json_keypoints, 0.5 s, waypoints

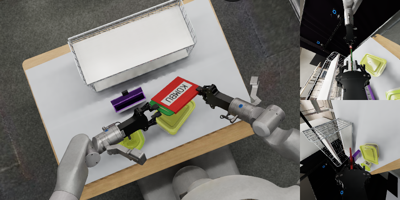R 333 -119 192, 64 46 -62, -70 3 -71, 9. L 327 48 205, 14 -97 -17, -70 2 -72, 28. Camera 285 88 1378, 7 -3 -100, -38 -92 0
{"right": {"points": [255.9, -173.8, 265.7, 342.7, -119.0, 202.0, 322.5, -118.2, 181.6]}, "left": {"points": [309.8, 165.2, 225.6, 310.3, 48.8, 188.0, 343.4, 47.6, 222.1]}}

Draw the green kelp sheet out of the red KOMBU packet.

{"right": {"points": [255.9, -173.5, 265.3, 340.2, -118.6, 199.0, 325.1, -118.0, 183.7]}, "left": {"points": [312.6, 152.7, 223.0, 313.5, 36.3, 185.7, 345.7, 35.2, 218.7]}}
